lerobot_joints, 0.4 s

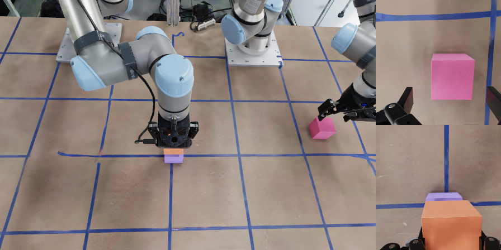R joints 113 -63 87 -116 -91 23, 551 1 125, 0 0 -100, 1 -100 0, 53. L joints -51 -99 -120 -50 90 40, 450 562 89, 0 0 -100, -3 -100 0, 86. Camera 883 -2 795, -50 6 -86, 3 100 6
{"right_j1.pos": 112.8, "right_j2.pos": -62.5, "right_j3.pos": 87.4, "right_j4.pos": -115.8, "right_j5.pos": -90.8, "right_j6.pos": 23.2, "right_grip.pos": 61, "left_j1.pos": -51.3, "left_j2.pos": -99.2, "left_j3.pos": -120.0, "left_j4.pos": -50.1, "left_j5.pos": 89.9, "left_j6.pos": 40.2, "left_grip.pos": 100}

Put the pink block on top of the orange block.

{"right_j1.pos": 113.1, "right_j2.pos": -62.3, "right_j3.pos": 87.4, "right_j4.pos": -115.9, "right_j5.pos": -90.8, "right_j6.pos": 23.5, "right_grip.pos": 15, "left_j1.pos": -51.3, "left_j2.pos": -99.2, "left_j3.pos": -120.0, "left_j4.pos": -50.1, "left_j5.pos": 89.9, "left_j6.pos": 40.2, "left_grip.pos": 100}
